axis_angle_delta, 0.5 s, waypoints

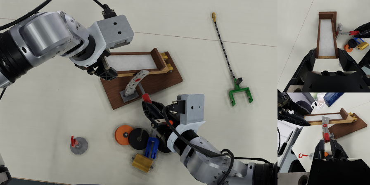R 255 -20 90, 67 64 -38, 35 -72 -60, 14. L 319 72 128, 18 -31 -94, -87 -50 0, 52. Camera 59 -22 681, 35 4 -94, 12 -99 0

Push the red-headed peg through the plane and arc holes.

right position: 0.5 0.2 0.0; rotation: 0.34 -0.38 -0.86 0.2; gripper: 0.0
left position: 0.0 0.0 0.0; gripper: 4.1
